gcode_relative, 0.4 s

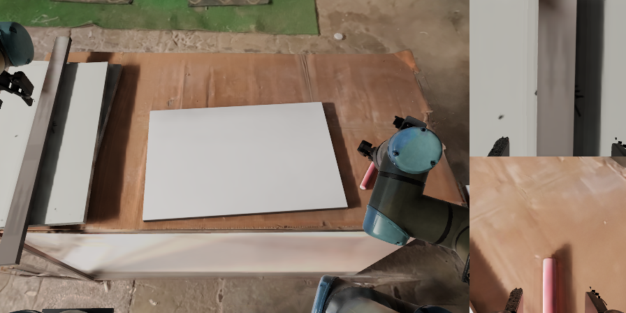R 396 -382 132, 41 -27 -87, -55 -83 0, 48. L 551 550 175, 2 -1 -100, 5 -100 1, 75. Camera 0 -7 859, 49 -1 -87, -1 -100 1

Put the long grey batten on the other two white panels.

M2
